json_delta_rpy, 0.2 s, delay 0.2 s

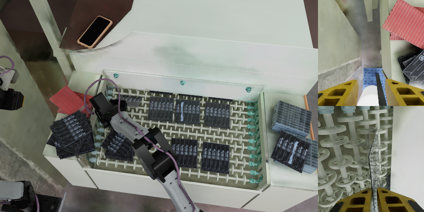R 439 48 192, 74 -4 -68, 68 -3 74, 5. L 273 361 418, 44 1 -90, 0 -100 -1, 29. Camera -147 -201 1213, 51 8 -86, 15 -99 0

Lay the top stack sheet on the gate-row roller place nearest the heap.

{"right": {"position": {"x": -8.4, "y": -4.6, "z": 8.1}, "rotation": {"roll": -0.9, "pitch": 0.7, "yaw": -0.2}, "grip": 0.30}}
